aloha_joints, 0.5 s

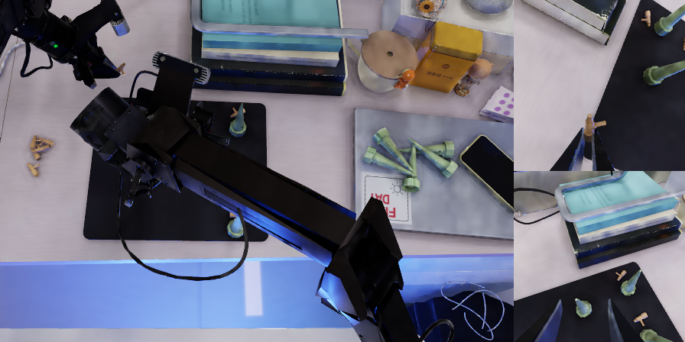R joints 54 126 112 -52 52 61, 393 29 156, 78 -26 -57, -31 -95 0, 40. L joints -4 142 132 -71 37 55, 499 158 66, 3 -61 -79, -89 -38 26, 7. Camera 1 4 849, 38 -11 -92, -1 -99 11
[-0.077, 2.486, 2.307, -1.235, 0.640, 0.955, 0.08, 0.948, 2.195, 1.951, -0.910, 0.911, 1.072, 0.46]

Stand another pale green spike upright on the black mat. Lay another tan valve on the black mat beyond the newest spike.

[-0.208, 2.355, 1.979, -0.954, 0.617, 0.823, 0.00, 0.801, 1.967, 1.810, -0.956, 0.677, 1.314, 0.46]
